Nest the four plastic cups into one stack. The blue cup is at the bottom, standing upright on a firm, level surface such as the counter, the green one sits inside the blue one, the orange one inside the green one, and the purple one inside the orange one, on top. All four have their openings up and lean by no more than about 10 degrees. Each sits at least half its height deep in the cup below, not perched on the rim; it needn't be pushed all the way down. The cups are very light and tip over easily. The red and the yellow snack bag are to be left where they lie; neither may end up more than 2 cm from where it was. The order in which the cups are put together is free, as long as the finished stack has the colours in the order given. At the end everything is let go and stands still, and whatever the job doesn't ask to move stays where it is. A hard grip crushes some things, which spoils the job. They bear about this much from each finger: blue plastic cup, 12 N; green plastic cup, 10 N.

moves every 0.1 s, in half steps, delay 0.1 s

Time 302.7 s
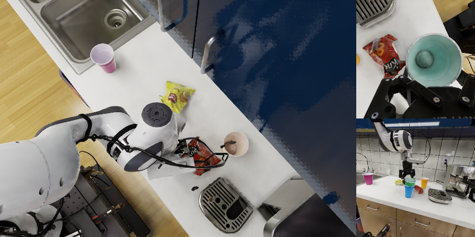C575 R490729276502599486402499479087e411590236

R526418518520496497460
R544410522521498494460
R565428516525500494460
R580450510526502495462
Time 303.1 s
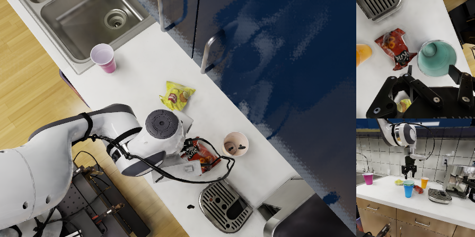C575 R495721279503600496402502479075e408588233

R590470507528502494471
R572486506521500494480
R578500511520500493490
R585508516521500492500
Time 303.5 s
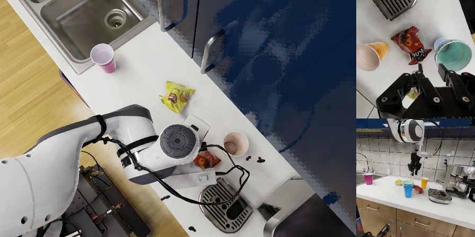C575 R507714279507599509401508485037e410589231

R598510521526500491500
R582510516521500492500
R587516512520500493500
R586520515520500493500
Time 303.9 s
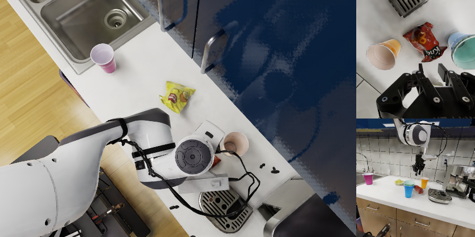C575 R518715281511598519401513489036e416592232

R586520518520500493500
R576518515517498492500
R568516514515498494500
R560512513514498492500
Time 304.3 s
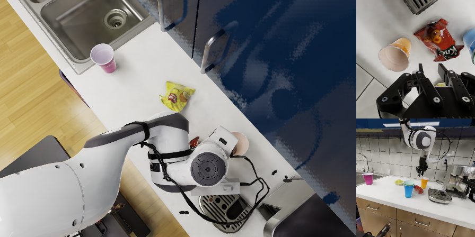C575 R527718282513596526401515493036e423596232

R551510512512498493500
R544508512510496493500
R537506510510496493500
R532502509508496494500
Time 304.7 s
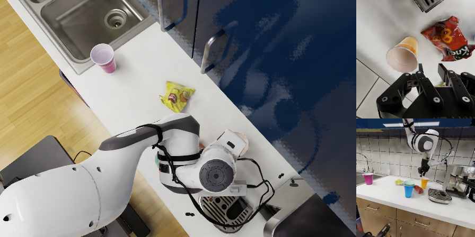C575 R533719282515594530402517495036e427598232

R530502507508496494500
R530502507508496494500
R532502506508496494500
R526502505506496495500
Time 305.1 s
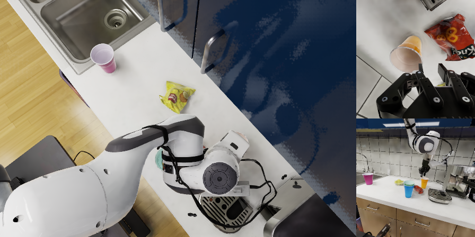C575 R536720283516593532402518496036e429600232

R522502506506496495500
R516500505504496495500
R514498505504496495500
R514498505504496495500
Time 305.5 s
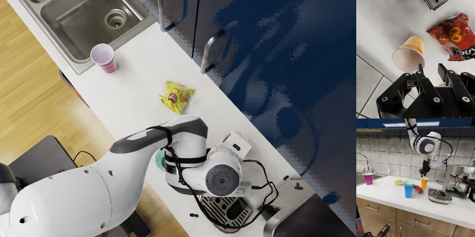C575 R537721283516593533402518497036e431601232

R512498503504496495500
R510498503502496496500
R507500500
R503500500
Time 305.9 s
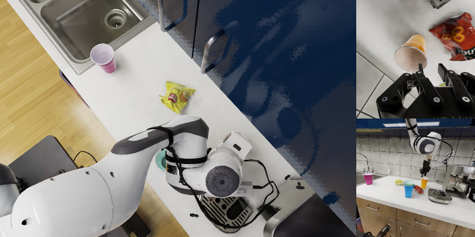C575 R539720284517592535402520496036e431601232

hold
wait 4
R504514505
R506528511
R509544518
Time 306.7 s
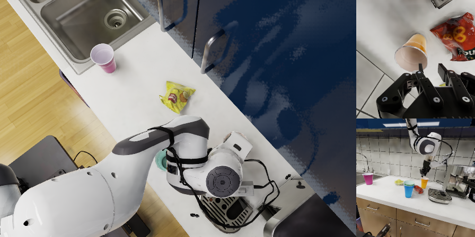C575 R539721284518592535402521495036e432602232

R512556523
R514554525
R514550522
R514538519
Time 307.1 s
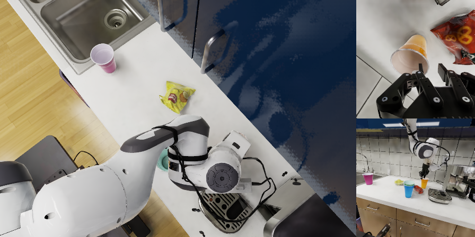C575 R540728286517592535402520495036e436606233

R512528516
R510516513
R504506509
R503502508
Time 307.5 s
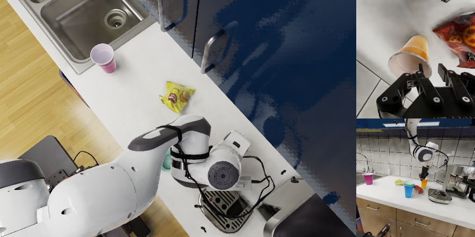C575 R541733288517592535402520496036e439609234

R502500506
R501500504500498500464
R499500506500498500464
R498500504500500500467
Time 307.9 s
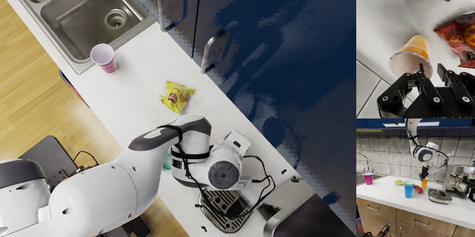C575 R542732288518592535402520495028e439609234

R500500503500500500477
R498498501500500500486
R502496499500500500495
R500470497498500501495
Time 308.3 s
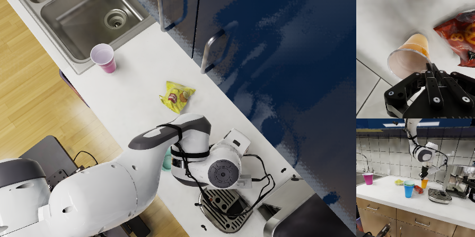C575 R541732289517592536402520495005e439609234

R500446497498500501495
R496408495
R487374492
R474360485498498504495
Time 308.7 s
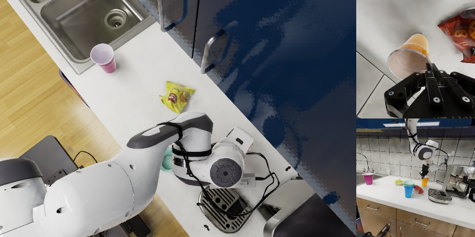C575 R544726290519591537403522494005e437607234

R460358480496498505495
R441376472495496506495
R422396463493494508495
R404420455493492508495
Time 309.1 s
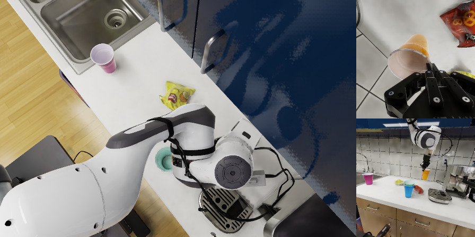C575 R543706291519590539403524491005e429599232

R389434449493488508495
R380454443492484506495
R373466441494480505495
R383478448496482505495
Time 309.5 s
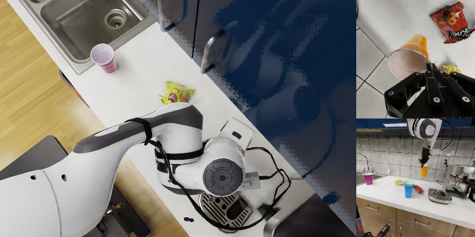C575 R532696287515591538404523485005e418592229

R380486450496482505495
R378492451498482504495
R374496452498480504495
R370496450498480504495
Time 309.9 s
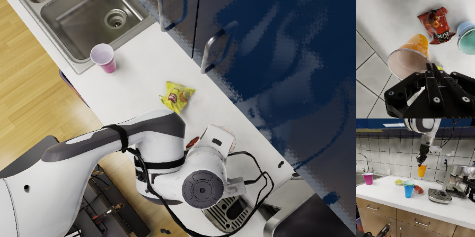C575 R519695283511591539405522476005e408587226

R370496450498480504495
R369494449497480502495
R373494451498480501495
R381494452498482501495
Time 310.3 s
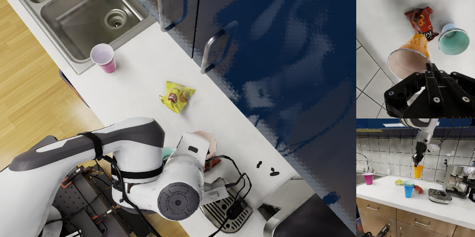C575 R507695279507592539408521467005e399584224

R392494453500484503495
R409494459500488503495
R422496463500490503495
R433496468500492503495
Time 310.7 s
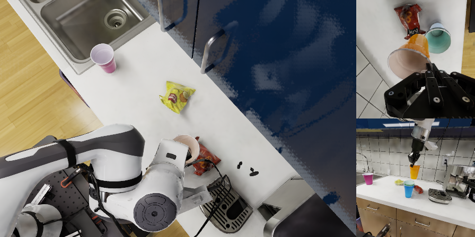C575 R494695274504592540411522459005e388582221

R440496473500492503495
R446496475500494503495
R449496478500494503495
R458498481
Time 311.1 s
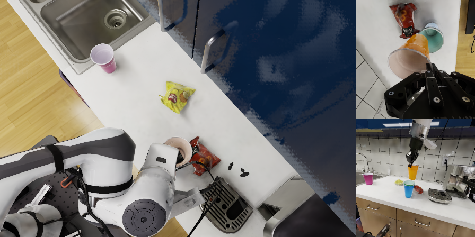C575 R489695272503592540413522456005e384582220

R458498481
R457498482501496504495
R456498481501496504495
R460496483
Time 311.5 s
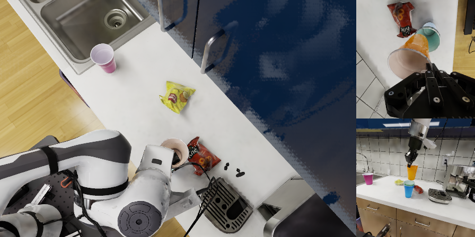C575 R486695271502592540414522454005e382582219

R465496486
R469496488
R472496489
R472496489
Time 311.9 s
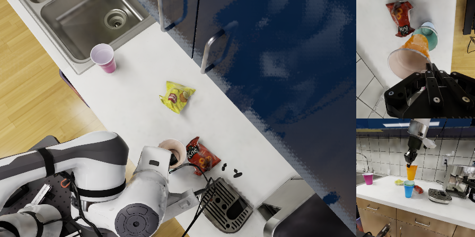C575 R485695271502592540414522453005e381582219

R473498490
R477496490
R484496492
R492498496
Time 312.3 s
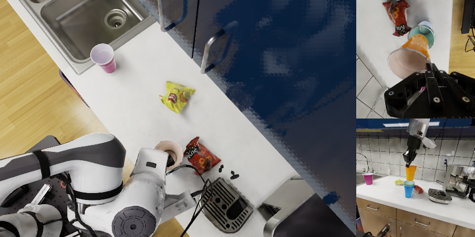C575 R482695270500592540414521453005e379582219

hold
hold
R503502500
R503502500
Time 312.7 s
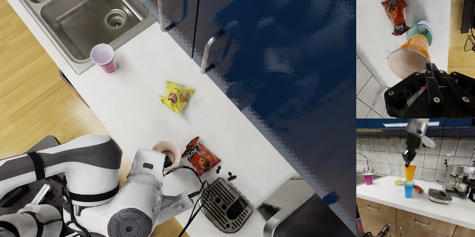C575 R481694269501592540414521453005e377582218

R503502500
R503502500
R503502500
R503502500
R503502500
R503502500
R504520505493500500495
R506538508487500500495
R506566508487500500495
R508586507489502498495
R508572504492504499495
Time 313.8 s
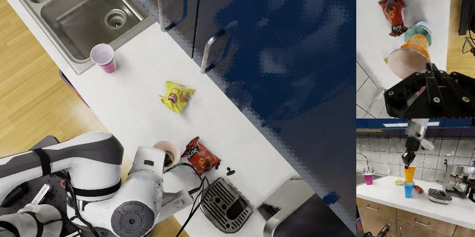C575 R481699270499593537415519451005e380582219

R508578501494504499495
R510582503
R510562503
R508560504
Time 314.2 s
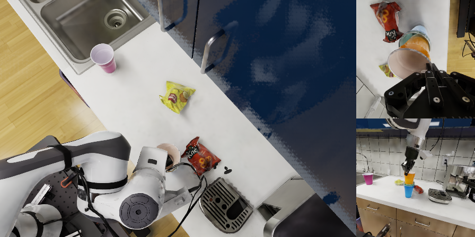C575 R481710270498594535414516451005e388582221

R510556503
R508548504
R507542502
R506528501
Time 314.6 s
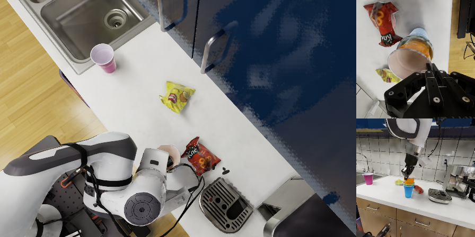C575 R481717270498594535414516452005e394583223

R507516500
R508506501501502494495
R508502501501502494495
R507500502501502494531
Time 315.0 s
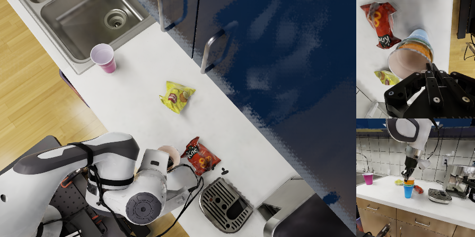C575 R481721270498594535414516452005e397584224

R507500502501502494531
R504500502499500496529
R500498500500500497520
R498474501499500498511
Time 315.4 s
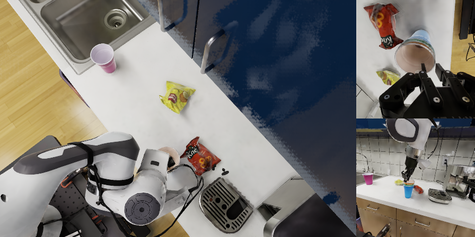C575 R482720270500594535414518452030e396583224

R497448502
R489426516499492498500
R479412528499488498500
R463424550498478497500
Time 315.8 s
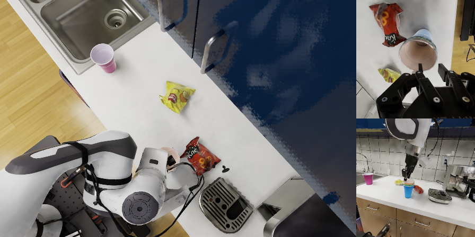C575 R482716271501594535416520450037e393583223

R451442567498472497500
R454464559496474498500
R450480560494472499500
R450488560493468498500
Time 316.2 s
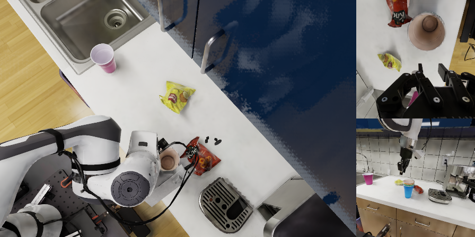C575 R478708282500594535424523439037e387582222

R455492554494470499500
R456490561495466496500
R459488566495462494500
R466488558496466495500
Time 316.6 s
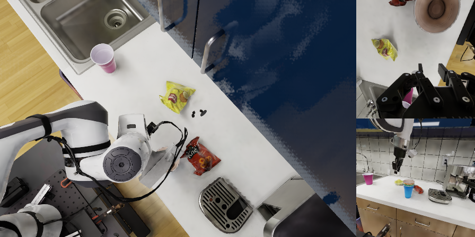C575 R470708291497594534435524428037e386582223

R465490564495464494500
R465494569495462494500
R469498566494466495500
R469502571495466496500
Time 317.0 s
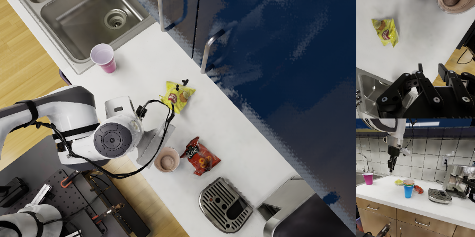C575 R464707302495595532450526417037e385582225

R468506574495464494500
R473508570495466494500
R473510573495466494500
R472512579495466494500
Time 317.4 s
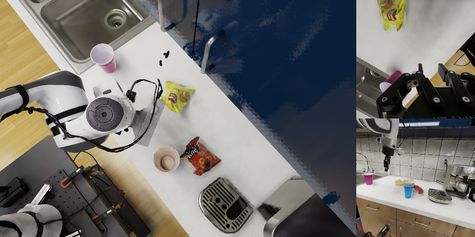C575 R457707312493595530466526409037e387582228

R475512576495468494500
R475516579497466492500
R473518583497466492500
R474518582497466492500
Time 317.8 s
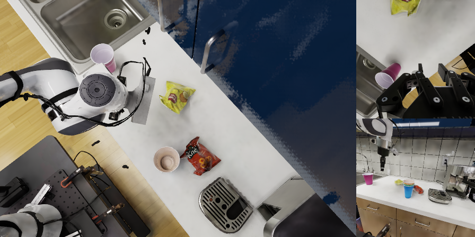C575 R451709323492596527483526405037e390584232

R473520583497466492500
R472522586497466492500
R472524586497468492500
R472526589495468494500
